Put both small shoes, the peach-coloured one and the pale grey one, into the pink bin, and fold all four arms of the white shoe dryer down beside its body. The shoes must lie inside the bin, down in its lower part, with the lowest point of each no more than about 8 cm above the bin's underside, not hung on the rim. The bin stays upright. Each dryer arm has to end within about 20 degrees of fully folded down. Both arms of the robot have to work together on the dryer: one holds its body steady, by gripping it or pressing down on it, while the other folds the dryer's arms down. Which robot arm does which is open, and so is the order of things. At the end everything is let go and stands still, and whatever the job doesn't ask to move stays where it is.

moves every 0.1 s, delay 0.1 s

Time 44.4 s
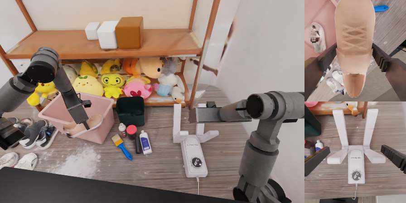C546 R555619341499585553600500502092e570614272 L432629347501600499557499418053e383589318 E507546

L477502562500501500490
L481501550
L485500539
L493499520
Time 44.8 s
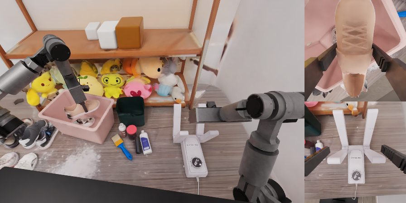C546 R555619341499585553600500502092e570614272 L423631371500600499556499417053e383581321 E507546

L499499506
hold
hold
hold
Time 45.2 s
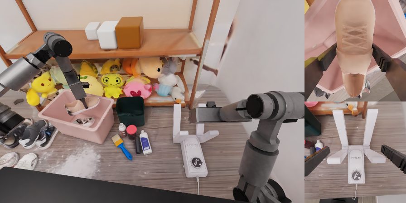C546 R555619341499585553600500502092e570614272 L422630374501600500556500417053e384579322 E507546

hold
L500514500
L500528501
L499542500
L500549500
L500553499
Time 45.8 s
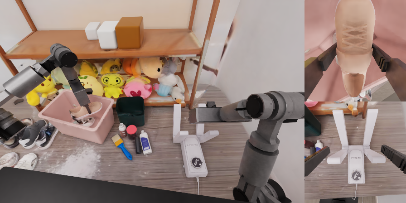C546 R555619341499585553600500502092e570614272 L423646375501600500556499417053e384586319 E507546

L500553499
L500552499
L500551499
L500540499
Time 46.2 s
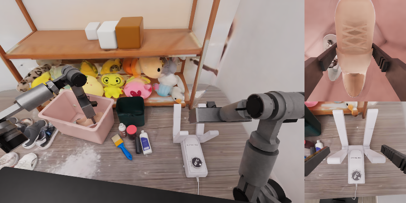C546 R555619341499585553600500502092e570614272 L423668375501600500557499418053e385593316 E507546

L500530499
L500524499
L501521500
L500512500
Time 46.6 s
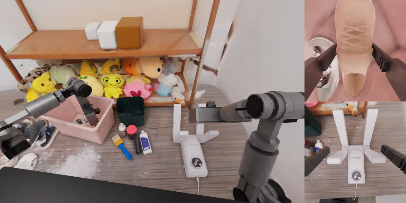C546 R555619341499585553600500502092e570614272 L423678375501600500557499418053e387597314 E507546

L500503500
hold
hold
hold
L500499500501500500518
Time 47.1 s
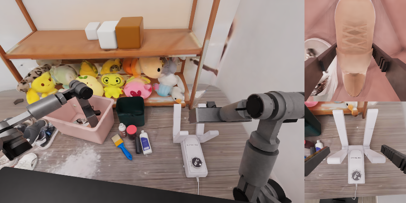C546 R555619341499585553600500502092e570614272 L423681374501600500557499418053e388598314 E507546

L500498499500500500518
L500498499500500500514
hold
hold
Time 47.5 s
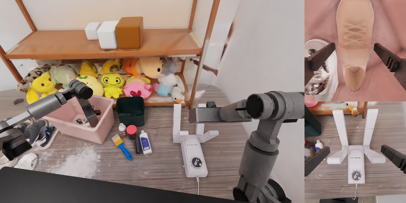C546 R555619341499585553600500502092e570614272 L423680375501600500556500417070e387598314 E507546

hold
hold
L500483500
L500467500
L500449501
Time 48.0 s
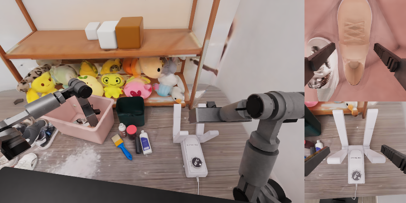C546 R555619341499585553600500502092e570614272 L423676374500600500556500417070e386596314 E507546

L500438501
L499432502
L499432501
L507434497501501499500
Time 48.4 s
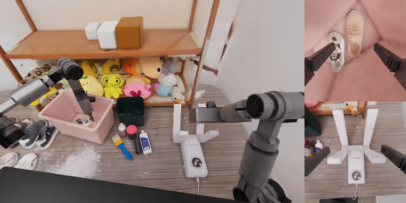C546 R555619341499585553600500502092e570614272 L423650374500600500556500417070e384588318 E507546

L514436494503503498500
L534461483506506494500
L552485473509509491500
L558500467509511490500
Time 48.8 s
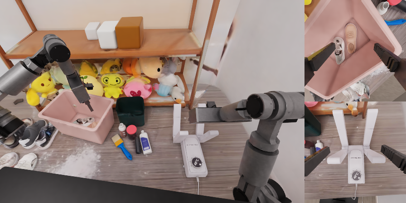C546 R555619341499585553600500502092e570614272 L433629369507600507551502414070e384583321 E507546

L558503467509511490500
L558508467509510490500
L558512468510510490500e516536484
L556519468509510490500e516538480
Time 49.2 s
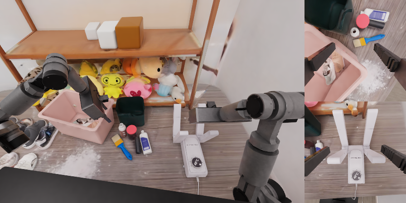C546 R555619341499585553600500502092e570614272 L457631355524596518538508408070e387595316 E507546

L555524468508510490500
L554527469509510491500
L554528470511510491500
L555526468513512492500e522544457
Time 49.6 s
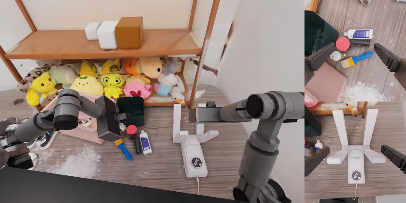C546 R555619341499585553600500502092e570614272 L481641342540588526526517405070e393610305 E507546

L555523467514513492500e524543451
L556519467516514492500
L556517467518514493500
L557515467518514494500e530533428
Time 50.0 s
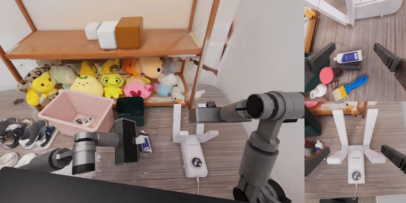C546 R555619341499585553600500502092e570614272 L504650329556575536510537408070e401625286 E507546

L558514467518513495500e535528420
L557511470517509497500
L556508473517507499500
L553503478515505500500e545499444
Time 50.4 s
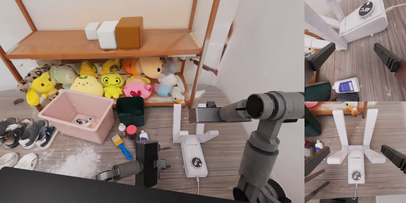C546 R555619341499585553600500502092e570614272 L528656316566561544498560420070e415634259 E507546

L549502481513502502500
L548500483512500503500
L548499485512499504500e549483465
L543498488510498504500e544481472
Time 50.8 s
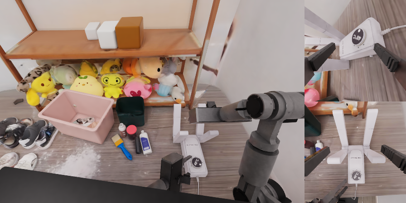C546 R555619341499585553600500502092e570614272 L549657308565553554493575435070e433632241 E507546

L537497489509498503500
L520497495505499502500
L506498499
hold
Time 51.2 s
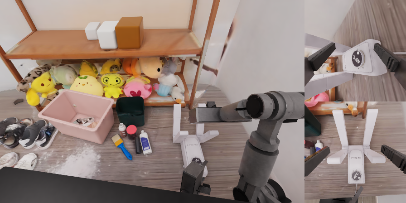C546 R555619341499585553600500502092e570614272 L561657304563550560491581442070e445626234 E507546

hold
hold
R505503503497500501460 L501504502500500500460
R509506507493500502460 L503508504500500500460
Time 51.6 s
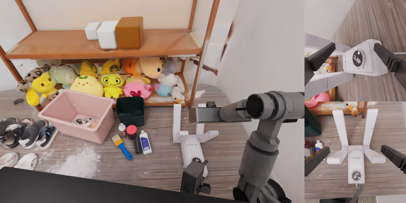C546 R555619341499585552600501501088e570613273 L561657305562550560491581442065e446626234 E507546

R514509511489499503460 L503509505500500500460
R518512513486498504460 L504508505501500499460e508493487
R520515514484498505460 L504508505501500500467e510491483
R521518514484498506460 L504509503499500500480
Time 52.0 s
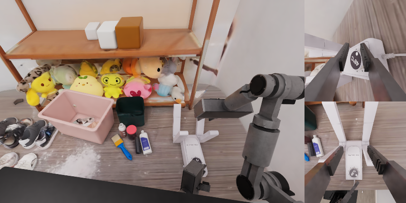C546 R562625346492594533600507503030e575608280 L562662307562550560491581442007e448625234 E507546

R520523510485498505471 L503508505499500500493
R518526507486499505484 L503509506
R513529502489499504500 L503509504e505496497
R511530498493499502500 L501508503e505496495
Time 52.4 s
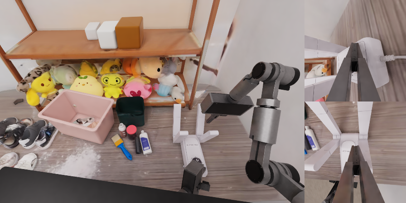C546 R569635348485598515599514503000e581604285 L563665309562550560491581442000e450624233 E507546

R508526497495499501500 L500507499
R506523497496500501500 L498507498
R502512498 L498504499
R501503499
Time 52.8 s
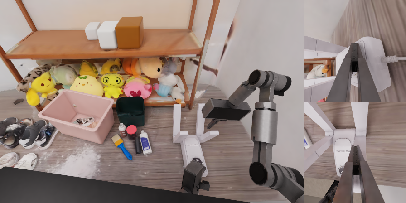C546 R572645347483598508599516503000e584606284 L564666309563549561491582443000e451623232 E507546

hold
hold
R500505489
R501511479499500500500
R501519471497499499500
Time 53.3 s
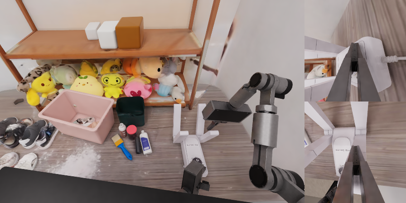C546 R572647343483598508599517502000e584610280 L564666309563549561491582443000e450623233 E507546

R501523467496499499500
R501532467496499499500
R502540468495499498500
R502546475495500498500
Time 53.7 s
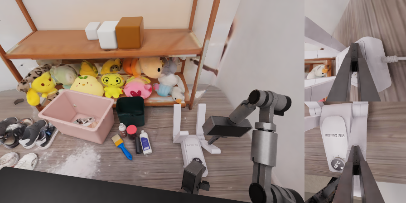C546 R572658331484599503599516503000e583617272 L564666309563549561491582443000e450623233 E507546

R501547482495500499500
R500538490496499499500
R501528495
R500500500
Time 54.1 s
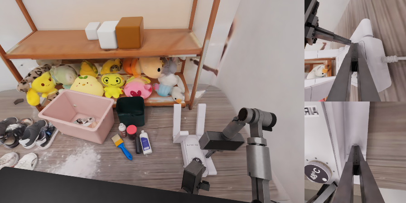C546 R572675325486599497599514502000e583622264 L564666309563549561491582443000e450623233 E507546

R500474504
R496455512501500501500
R491446516502501502500
R479452527504501502500
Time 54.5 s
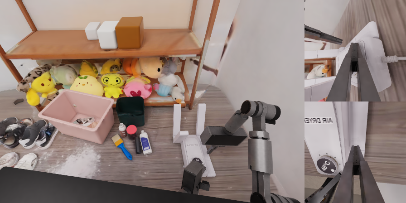C546 R572664328486599497599515503000e583619269 L564666309563549561491582443000e450623233 E507546

R469461536505501503500
R462468539505500503500
R459472540505500503500
R457482527504500503500
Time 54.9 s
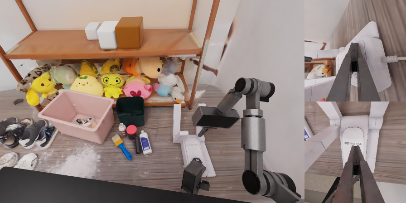C546 R559648342482598504598518503000e577608280 L564666309563549561491582443000e450623233 E507546

R457490513503500502500
R462500497
R468506487
R483510479498500499500
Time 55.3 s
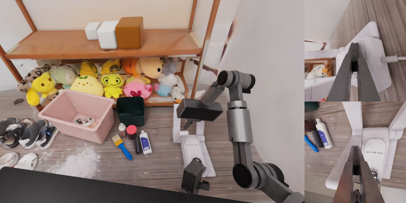C546 R542645346479598507598521503000e569603282 L564666309563549561491582443000e450623233 E507546

R495512475497500498500
R501519472495499496500
R502526468494499495500
R501534469493499494500
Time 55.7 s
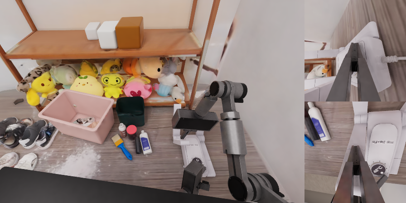C546 R540652336483599502599517503000e566608276 L564666309563549561491582443000e450623233 E507546

R501540472492499493500
R501542480492499494500
R501543486492499494500
R501534492494500496500
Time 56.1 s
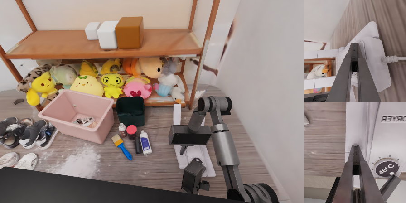C546 R540671325493599489600507503000e565612270 L564666309563549561491582443000e450623233 E507546

R500525497496500497500
R500497502500500500500
R500471505503500502500
R503454515506501503500
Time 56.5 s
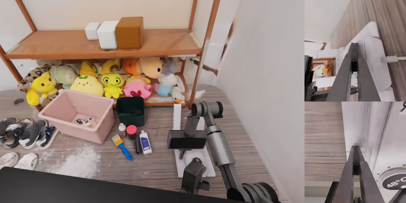C546 R540674324495599487600506502000e565611271 L564666309563549561491582443000e450623233 E507546

R506446524509502504500
R513458541512502505500
R519474554513502505500
R523482561513503505500
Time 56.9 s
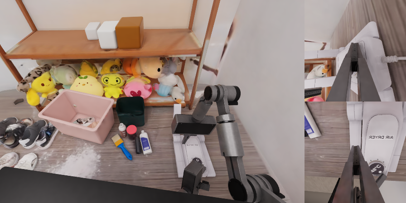C546 R543655337488599501599512502000e567608277 L564666309563549561491582443000e450623233 E507546

R522484562512502505500
R520485563512502505500
R518486564512502505500
R513487565512502505500
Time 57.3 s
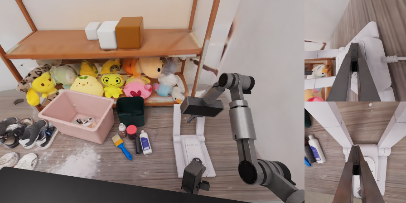C546 R552650364482596519598518501000e575601286 L564666309563549561491582443000e450623233 E507546

R509488566511502505500
R516491558510502505500
R524493550510502504500
R530499526507502503500
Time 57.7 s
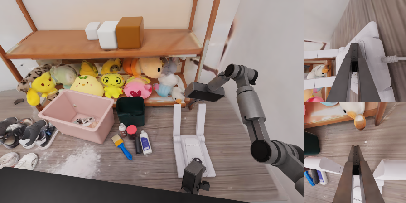C546 R558646389476590535597525502000e583592294 L564666309563549560491582443000e450623233 E507546

R533502505504501502500
R520504497
R506502499
hold
